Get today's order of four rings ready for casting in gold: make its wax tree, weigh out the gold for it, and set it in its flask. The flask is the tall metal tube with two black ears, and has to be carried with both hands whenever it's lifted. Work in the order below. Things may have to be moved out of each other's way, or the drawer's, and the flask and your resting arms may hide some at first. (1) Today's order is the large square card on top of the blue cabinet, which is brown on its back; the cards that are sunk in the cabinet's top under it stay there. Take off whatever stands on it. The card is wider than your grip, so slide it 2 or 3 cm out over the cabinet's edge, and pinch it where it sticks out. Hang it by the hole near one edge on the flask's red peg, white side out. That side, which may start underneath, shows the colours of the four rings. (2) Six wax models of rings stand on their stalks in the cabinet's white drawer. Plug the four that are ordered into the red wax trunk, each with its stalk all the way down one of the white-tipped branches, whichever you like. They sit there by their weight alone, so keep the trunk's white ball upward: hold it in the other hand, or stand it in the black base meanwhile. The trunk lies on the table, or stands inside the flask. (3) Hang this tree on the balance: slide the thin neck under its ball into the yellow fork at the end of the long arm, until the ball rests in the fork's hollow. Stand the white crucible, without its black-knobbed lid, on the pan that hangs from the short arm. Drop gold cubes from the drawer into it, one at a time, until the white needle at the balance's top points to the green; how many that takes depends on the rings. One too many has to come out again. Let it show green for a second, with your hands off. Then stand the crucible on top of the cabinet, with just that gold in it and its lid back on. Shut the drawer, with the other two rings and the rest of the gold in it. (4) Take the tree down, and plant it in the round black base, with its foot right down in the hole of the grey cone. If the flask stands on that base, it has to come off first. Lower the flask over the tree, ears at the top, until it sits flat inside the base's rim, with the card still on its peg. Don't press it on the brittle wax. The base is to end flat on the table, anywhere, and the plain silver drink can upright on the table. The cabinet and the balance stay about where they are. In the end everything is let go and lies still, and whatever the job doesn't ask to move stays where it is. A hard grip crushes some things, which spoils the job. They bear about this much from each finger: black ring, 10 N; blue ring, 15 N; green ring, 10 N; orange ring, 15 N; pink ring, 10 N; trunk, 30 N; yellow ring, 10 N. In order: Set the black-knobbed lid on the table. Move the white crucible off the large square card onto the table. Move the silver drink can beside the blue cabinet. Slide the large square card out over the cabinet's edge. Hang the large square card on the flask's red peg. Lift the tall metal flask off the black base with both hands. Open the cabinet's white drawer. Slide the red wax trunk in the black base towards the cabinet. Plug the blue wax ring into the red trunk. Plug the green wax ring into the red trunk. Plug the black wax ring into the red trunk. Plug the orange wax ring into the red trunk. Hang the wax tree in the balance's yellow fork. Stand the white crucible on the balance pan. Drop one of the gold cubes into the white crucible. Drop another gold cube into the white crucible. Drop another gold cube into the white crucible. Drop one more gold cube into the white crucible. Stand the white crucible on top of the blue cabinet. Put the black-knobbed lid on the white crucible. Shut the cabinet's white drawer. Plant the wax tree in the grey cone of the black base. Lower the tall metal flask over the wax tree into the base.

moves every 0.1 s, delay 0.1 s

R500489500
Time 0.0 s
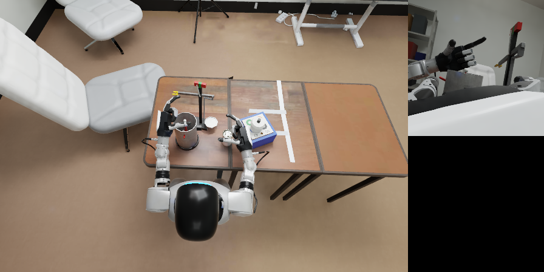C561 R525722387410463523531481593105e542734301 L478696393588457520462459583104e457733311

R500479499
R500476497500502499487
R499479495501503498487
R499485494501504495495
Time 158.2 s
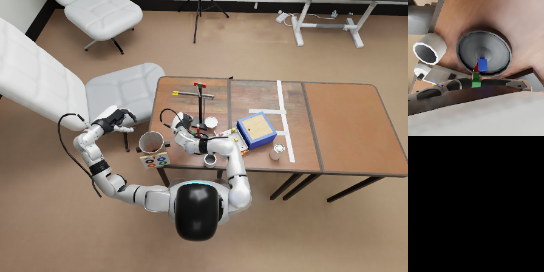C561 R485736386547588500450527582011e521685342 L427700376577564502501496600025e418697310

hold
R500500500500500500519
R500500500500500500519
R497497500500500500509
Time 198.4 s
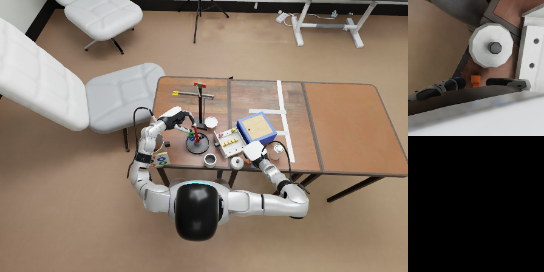C561 R556756360490599502456494589028e577687293 L486724389577559478531495595027e436716324

R500498501504500492500
R499499501504500492500
R500499501504500492500
R500500500504500493500
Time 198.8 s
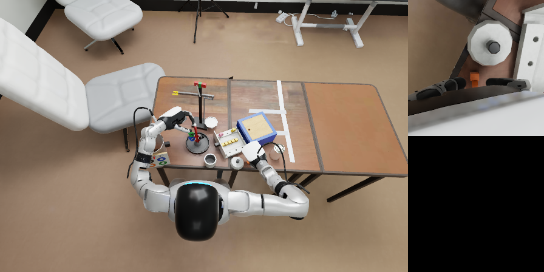C561 R556755360499600506455494589028e577687293 L486724389577559478531495595027e436716324

R499500500504500493500
R498501500504500493500
R498501500504500493500
R498503500503500494500
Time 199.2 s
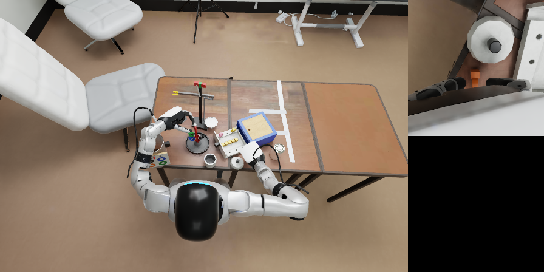C561 R556756360507599510455494589028e577688292 L486724389577559478531495595027e436716324

R498503500503499494500
R498504500503499495500
R498504500503499495500
R498506500502499497500
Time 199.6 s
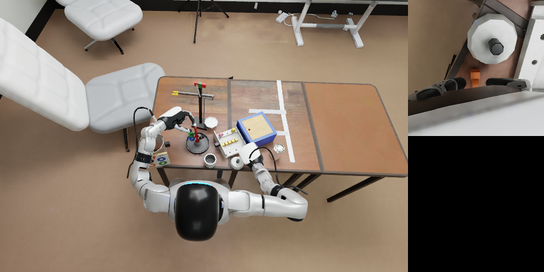C561 R557757361513598514455494589028e577690292 L486724389577559478531495595027e436716324

R498507500
R499509499
R498509499
R498508500
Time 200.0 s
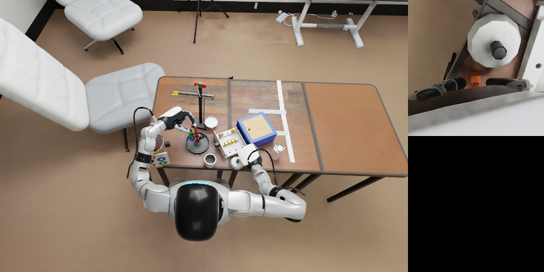C561 R557760360515598514455494589028e577693292 L486724389577559478531495595027e436716324

R497508500
R497505500
R497502501
R496500501
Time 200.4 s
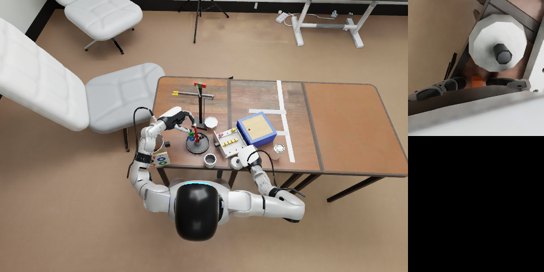C561 R557762360516598514455494589028e577695292 L486724389577559478531495595027e436716324

R496500500
R496500500
R496500500
R497500500
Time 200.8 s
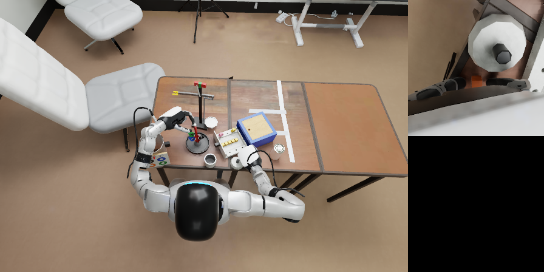C561 R557762360516598515455494589028e577696292 L486724389577559478531495595027e436716324

R497500500
R497500500
R498500500
hold
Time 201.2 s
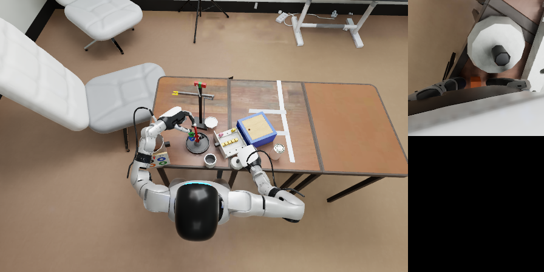C561 R556762360516598515454494589028e577696292 L486724389577559478531495595027e436716324

hold
hold
R499500499
R498501499
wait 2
R501500499500501500483
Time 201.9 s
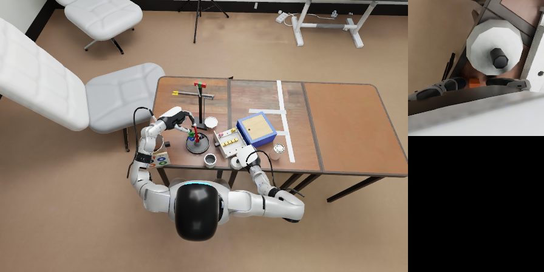C561 R555762360515598515454493588028e577696292 L486724389577559478531495595027e436716324

R501501499500501500483
R501500500500501500495
hold
hold
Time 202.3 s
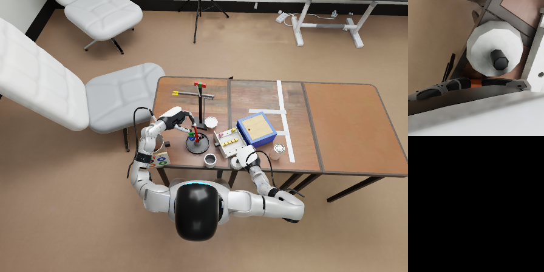C561 R555762360515598515454494589013e577696292 L486724389577559478531495595027e436716324

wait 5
R501497501
R502494501
R501492502
R500490503
R500487502
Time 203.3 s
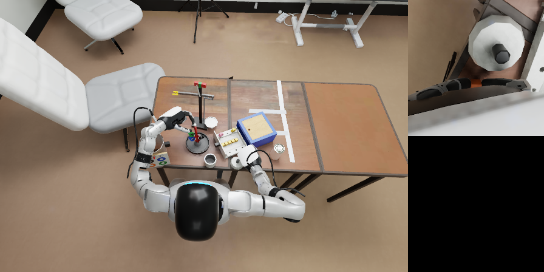C561 R557761360516598514455495589013e577694292 L486724389577559478531495595027e436716324

R500482502
R499478503500500503500
R495479502499500505500
R492481502497500509500
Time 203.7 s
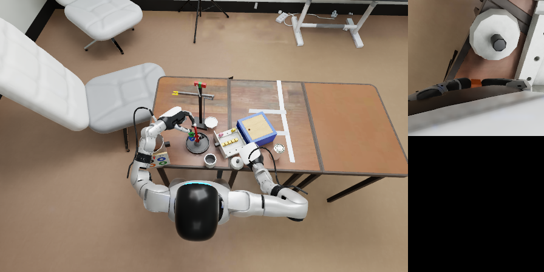C561 R558755360516598513455495589013e577688292 L486724389577559478531495595027e436716324

R490481502496500512500
R490480503496501515500
R489480503495501516500
R490479504495502517500
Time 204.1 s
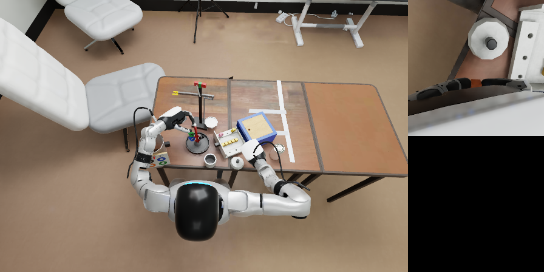C561 R556749360504600508456495590013e576680292 L486724389577559478531495595027e436716324

R490478504494502517500
R490479504494503517500
R492478505495503517500
R493481506494503518500
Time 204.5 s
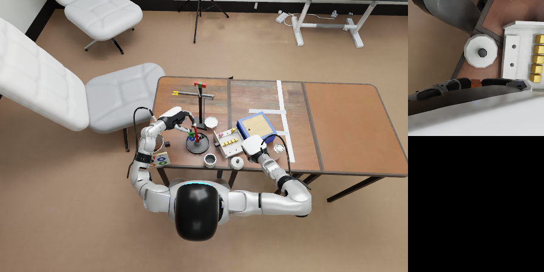C561 R552742361486599501458494591013e575676293 L486724389577559478531495595027e436716324

R494483507493503520500
R494484510493503521500
R494483510493503521500
R495481511494504520500
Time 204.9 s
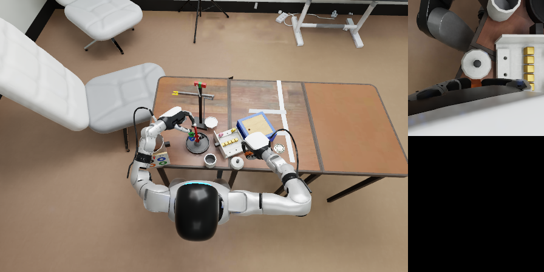C561 R550739362465593492462494592013e576678293 L486724389577559478531495595027e436716324

R495481510494504521500
R494480511494504521500
R494480511494504522500
R494479512494504522500
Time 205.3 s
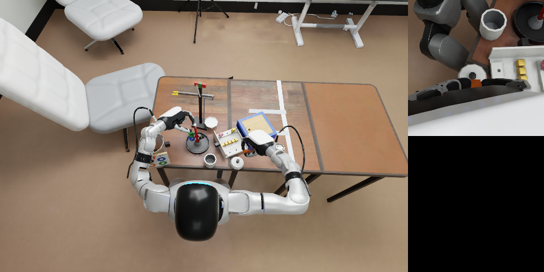C561 R548736363445582484466496594013e577685296 L486724389577559478531495595027e436716324

R495479511494504522500
R496479512495504521500
R495480510494504521500
R496479511495504520500
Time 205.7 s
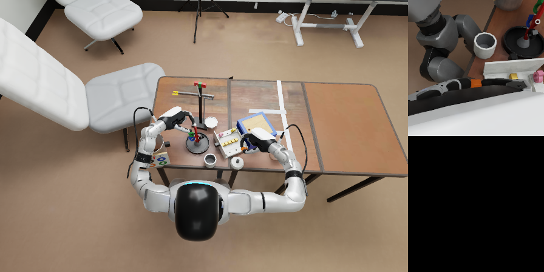C561 R545732366428566479470498595013e577692299 L486724389577559478531495595027e436716324

R495480510496503519500
R497482509497503516500
R498484508498503514500
R500486508500503509500
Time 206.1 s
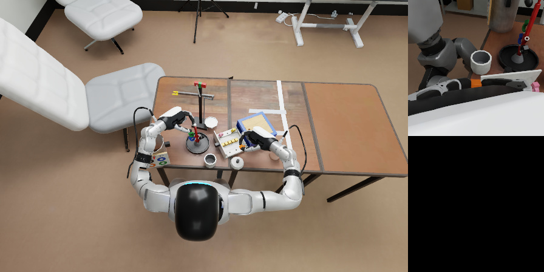C561 R544730367417550476473501596013e576696302 L486724389577559478531495595027e436716324

R500487507502502506500
R500488506503502504500
R500488506503502504500
R499488506503501504500
